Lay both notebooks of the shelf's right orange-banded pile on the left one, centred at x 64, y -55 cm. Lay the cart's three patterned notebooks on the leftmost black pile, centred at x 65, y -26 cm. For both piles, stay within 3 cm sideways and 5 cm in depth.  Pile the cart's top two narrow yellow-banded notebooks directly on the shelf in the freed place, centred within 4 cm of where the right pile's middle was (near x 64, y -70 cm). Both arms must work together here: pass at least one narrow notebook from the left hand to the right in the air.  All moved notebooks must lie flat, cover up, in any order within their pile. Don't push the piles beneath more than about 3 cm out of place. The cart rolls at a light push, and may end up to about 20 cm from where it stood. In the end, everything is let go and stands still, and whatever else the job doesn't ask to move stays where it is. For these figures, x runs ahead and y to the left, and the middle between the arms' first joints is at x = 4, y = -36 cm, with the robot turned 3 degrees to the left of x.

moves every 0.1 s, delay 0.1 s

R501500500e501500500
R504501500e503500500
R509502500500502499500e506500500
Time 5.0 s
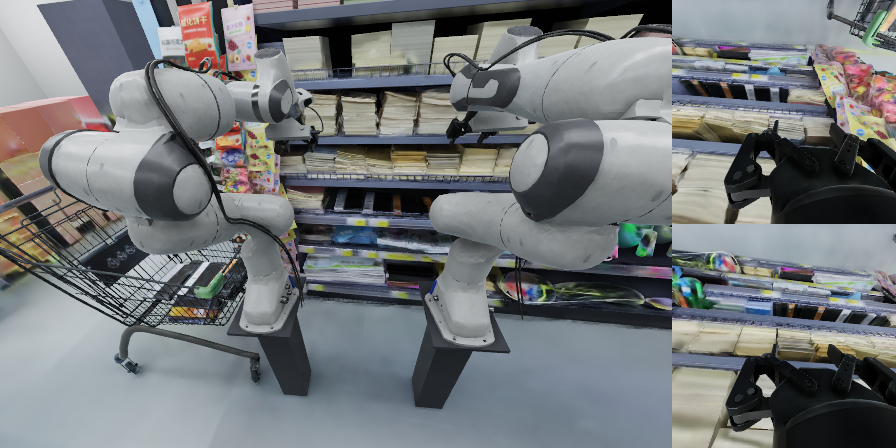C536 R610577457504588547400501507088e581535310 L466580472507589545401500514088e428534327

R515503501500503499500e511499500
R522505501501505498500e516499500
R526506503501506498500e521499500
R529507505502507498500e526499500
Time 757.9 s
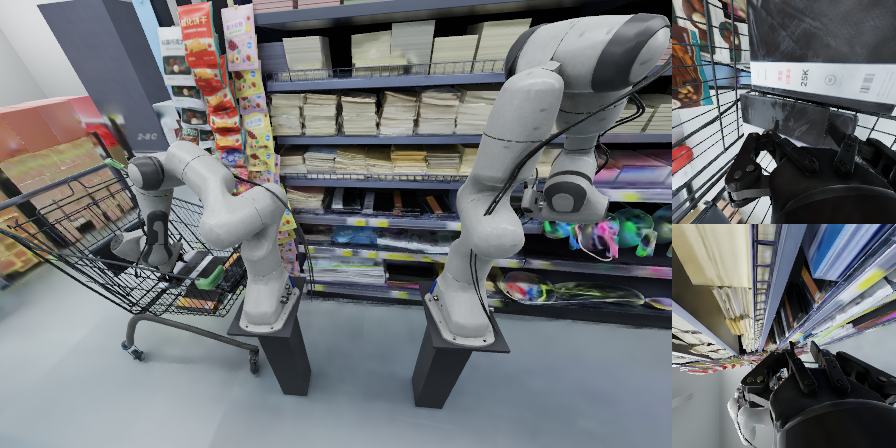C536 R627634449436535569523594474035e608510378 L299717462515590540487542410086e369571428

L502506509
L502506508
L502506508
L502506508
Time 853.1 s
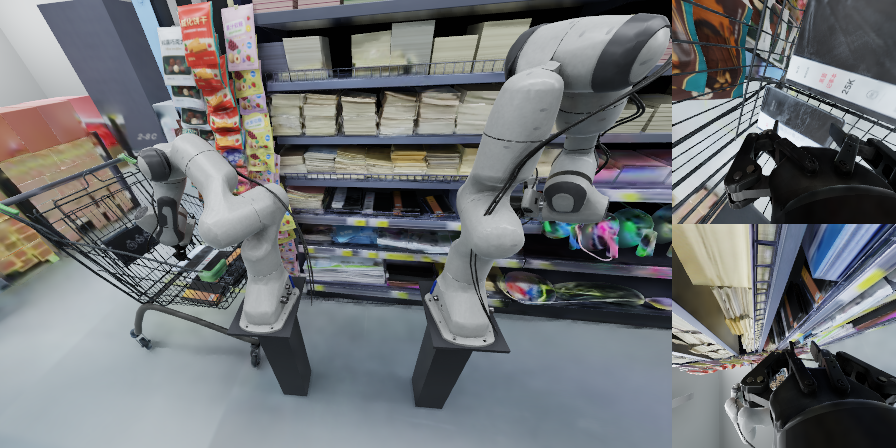C536 R627634449436535569523594474035e608510378 L304709486508594533504532406088e375566434

L507511484
L507510483501499499500
L507510484
L506510485501499500500
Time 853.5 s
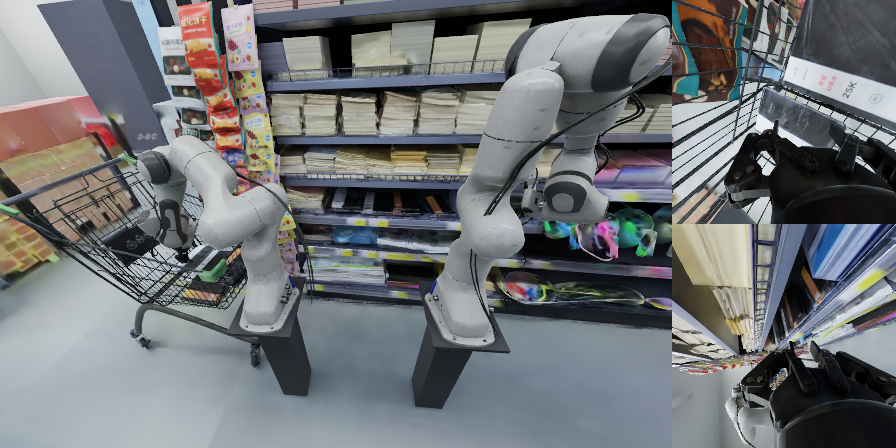C536 R627634449436535569523594474035e608510378 L305712485508593535504535406088e374567434

L506510485501499500500
L506511486
L505511486501499500500
L504511487
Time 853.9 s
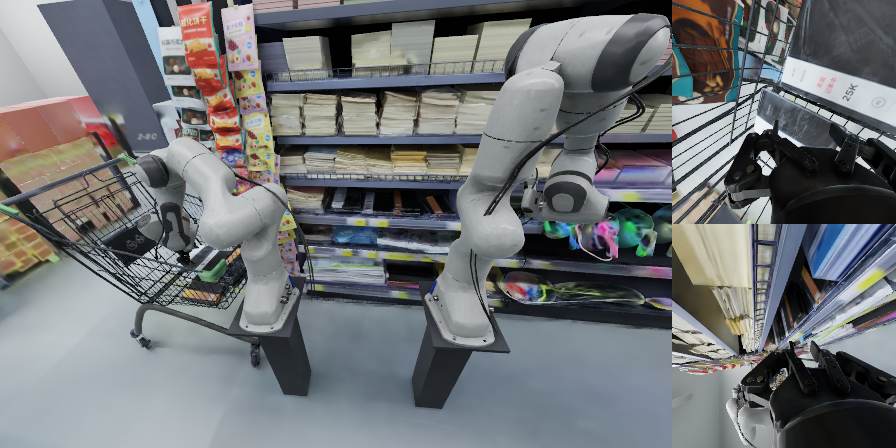C536 R627634449436535569523594474035e608510378 L306715485508592537505537407088e372569432

L504511487502499500500
L503512488
L503512488
L502510488
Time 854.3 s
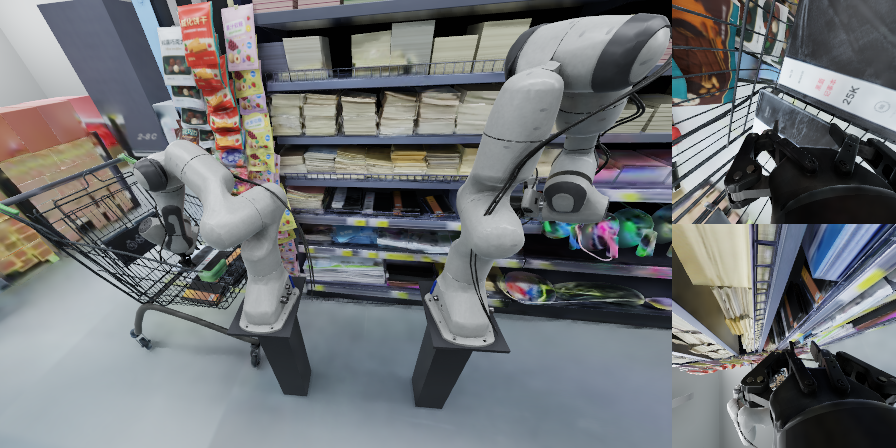C536 R627634449436535569523594474035e608510378 L306718485508591540505540408088e371570431

L502510489
L502510489
L502509489
L503509488
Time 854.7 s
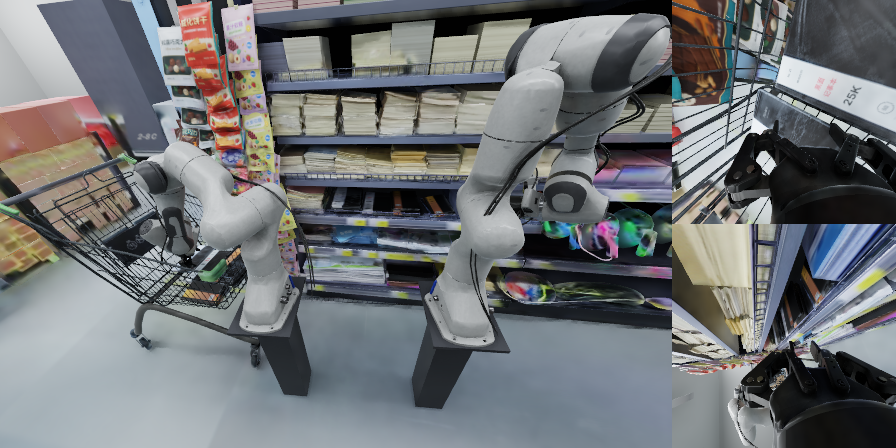C536 R627634449436535569523594474035e608510378 L306719485508591540505540409088e370572431

L503509488
L503509488
L503509488
L503509488
L503509488
L503509488
L503509488
L503509488
L503509488
L503509488
L503509488
L503509488
L500504489
L497499490
L490499486496502500500
L484499482494504500500
L477501475492506499500
L476504473491506498500
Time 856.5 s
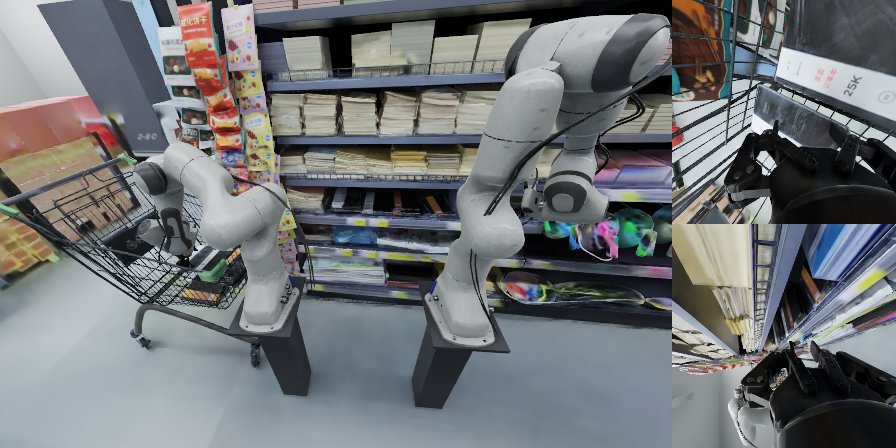C536 R627634449436535569523594474035e608510378 L301718483507592539501539408088e370573430

L483504476492504497500
L486508481492502497500
L490510484493502497500
L494509487493501497500
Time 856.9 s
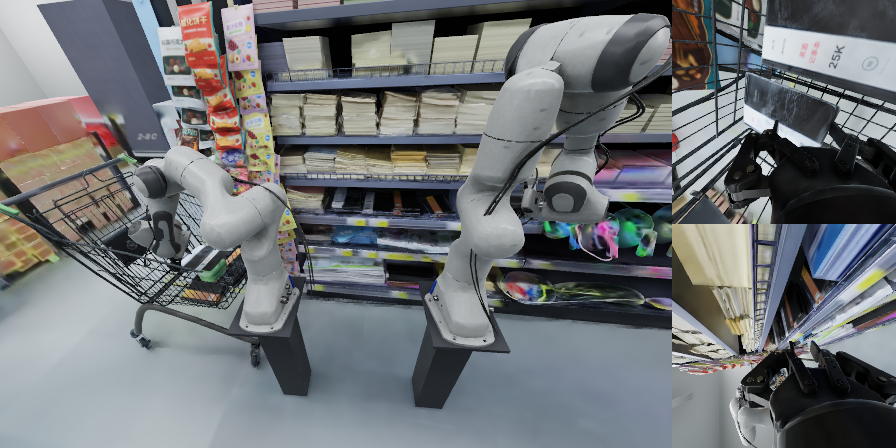C536 R627634449436535569523594474035e608510378 L295720479508593536498536407088e369577430

L497510488494500496500
L499511490494500496500
L501510492495500496500
L503508493495500497500
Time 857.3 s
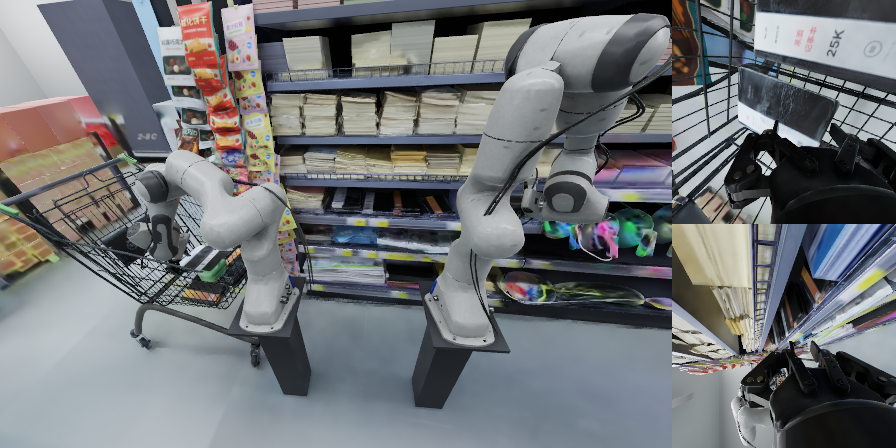C536 R627634449436535569523594474035e608510378 L293723479508593535497535406088e368581430

L504505495495500497500
L505502497495500497500
L505501498495500497500
L506501499495499497500
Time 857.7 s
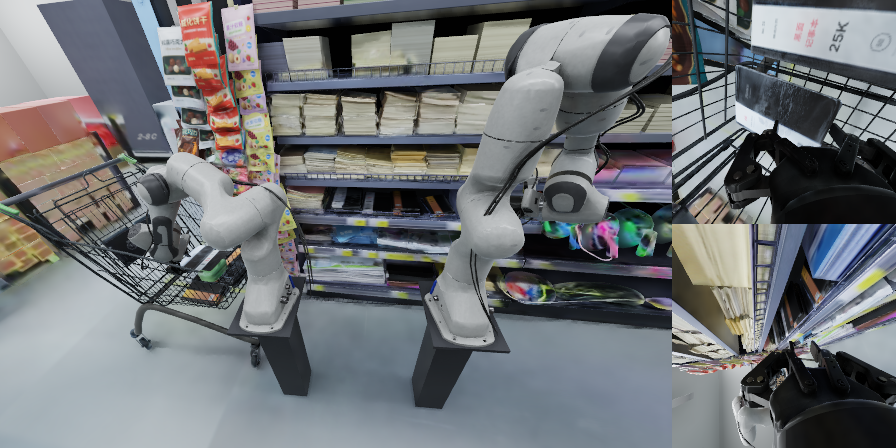C536 R627634449436535569523594474035e608510378 L293724480508594534497535406088e368583430

L507501500495499497500
L508501501495499497500
L508500501496500497500
L508500501496500497500
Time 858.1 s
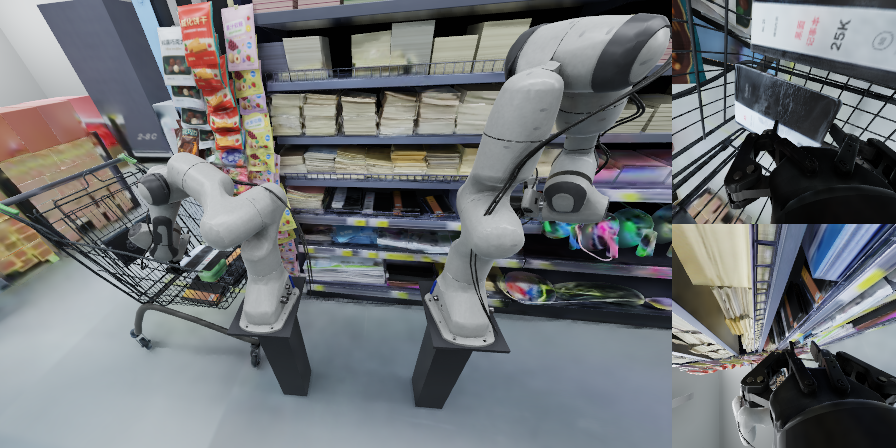C536 R627634449436535569523594474035e608510378 L292724480508594534497534406088e368583430

L508500501496500496500
L508500501496500496500
L508500501496499496500
L508500501497499497500
L508499501498499497500
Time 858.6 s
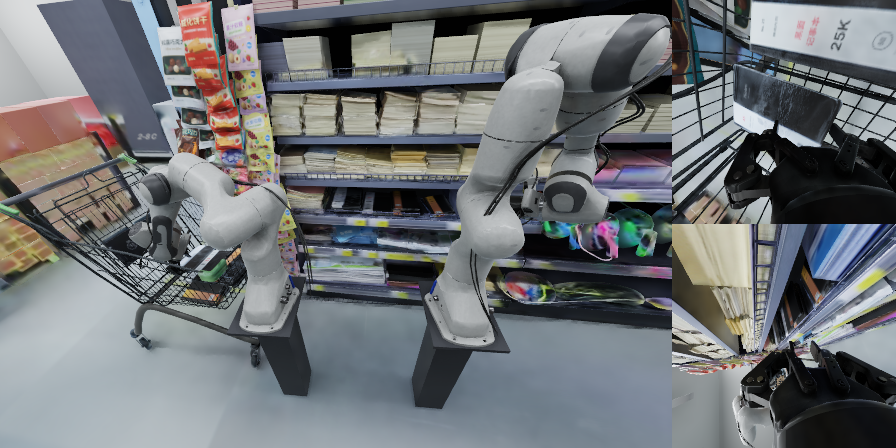C536 R627634449436535569523594474035e608510378 L293724480509595531497531405088e369583431

L508499501
L507499502
L506498502
L505498502
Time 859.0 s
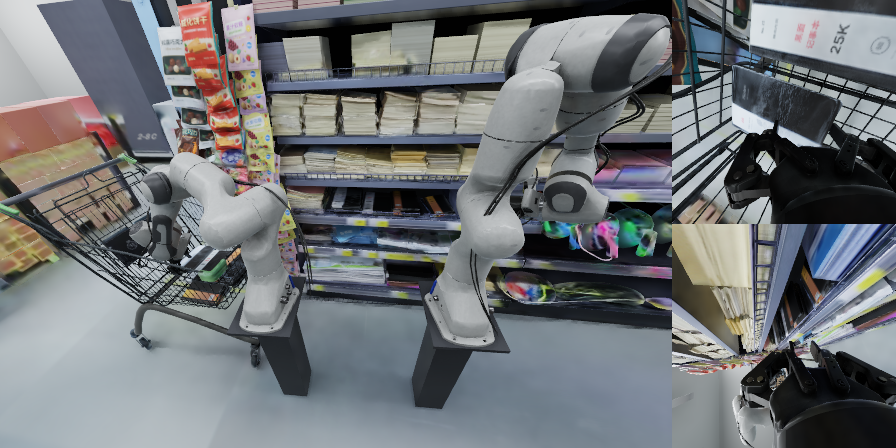C536 R627634449436535569523594474035e608510378 L293725479510595530498530405088e369583432

L505498503
L505498503
L505498503
L505498503
L505498503
L505498503
L505498503
L505498503
L506499503
L508499503
L510499502
L511498502
L513498501
L515498501
L517498500
L519498500
L521497499
L521497499
L521497500
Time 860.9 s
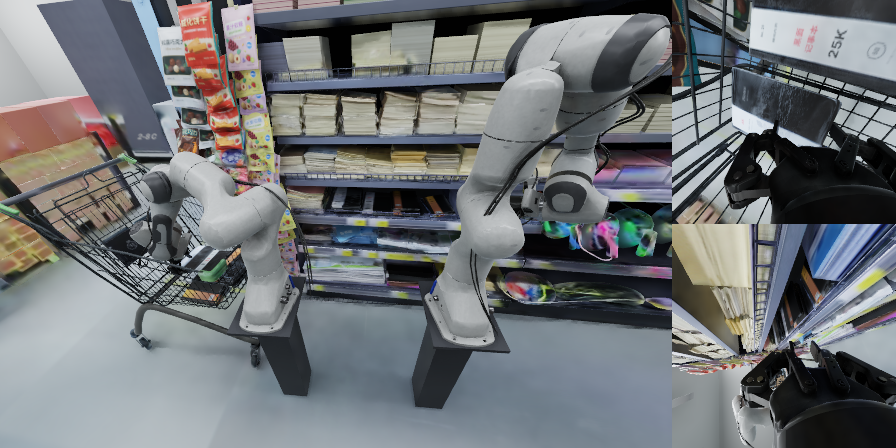C536 R627634449436535569523594474035e608510378 L295724478510595529498529404088e369582432

L521497500
L520497501
L519497501
L517497502
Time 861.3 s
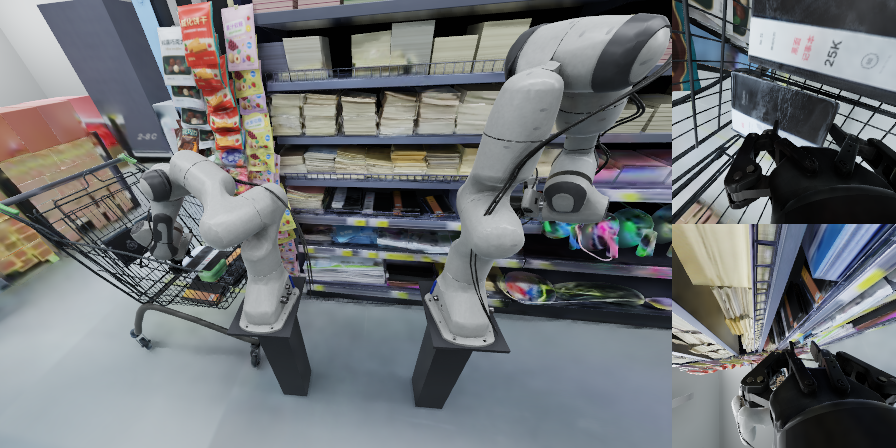C536 R627634449436535569523594474035e608510378 L297724478511595528498529404088e370581432

L516497503
L514498503
L513498503
L513498504
